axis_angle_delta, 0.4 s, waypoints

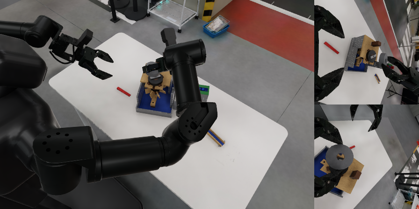R 532 -12 231, 7 66 -74, 89 -39 -26, 74. L 432 139 202, 53 -55 -64, -72 -70 1, 87. Camera 17 -490 976, 42 37 -83, 65 -76 -1

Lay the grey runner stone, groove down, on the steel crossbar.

right position: 1.1 0.3 -0.8; rotation: -0.69 -0.56 0.46 11.1; gripper: 3.3
left position: 0.0 0.0 0.0; rotation: 0.96 -0.18 -0.22 0.3; gripper: 8.7
